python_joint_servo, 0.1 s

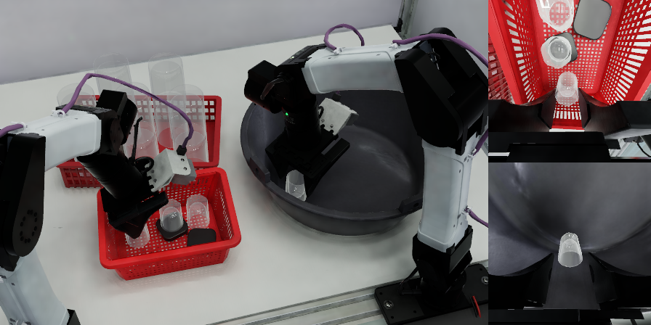R joints 32 101 71 -62 13 93, 262 -146 58, 10 -22 -97, -87 -49 2, 63. L joints -26 89 57 -47 19 60, 242 155 55, 0 -37 -93, -100 -3 1, 39. Camera -434 140 885, 67 -18 -72, -26 -97 0
right.servo_j([0.564, 1.762, 1.236, -1.076, 0.235, 1.620])
right.gripper.move(0.063)
left.servo_j([-0.459, 1.558, 0.987, -0.813, 0.333, 1.052])
left.gripper.move(0.039)

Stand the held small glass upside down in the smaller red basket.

right.servo_j([0.567, 1.755, 1.215, -1.053, 0.235, 1.618])
right.gripper.move(0.062)
left.servo_j([-0.455, 1.579, 0.983, -0.786, 0.335, 1.047])
left.gripper.move(0.000)
